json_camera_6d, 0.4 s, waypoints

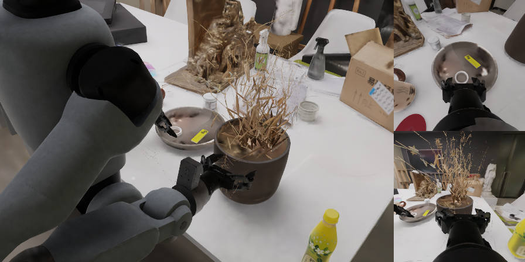R 112 82 895, 61 -27 75, 78 37 -50, 102. L -92 -3 1335, 57 54 62, 30 56 -77, 78. Camera 806, 0 -81 -59
{"right": {"position": [0.112, 0.082, 0.895], "rotation": [0.139, -0.891, -0.432, 0.783, 0.366, -0.503], "gripper": 0.102}, "left": {"position": [-0.092, -0.003, 1.335], "rotation": [0.767, -0.624, -0.151, 0.304, 0.560, -0.771], "gripper": 0.078}}

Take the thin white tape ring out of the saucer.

{"right": {"position": [0.112, 0.082, 0.895], "rotation": [0.139, -0.891, -0.432, 0.783, 0.366, -0.503], "gripper": 0.102}, "left": {"position": [-0.091, 0.004, 1.344], "rotation": [0.761, -0.631, -0.152, 0.311, 0.560, -0.768], "gripper": 0.078}}
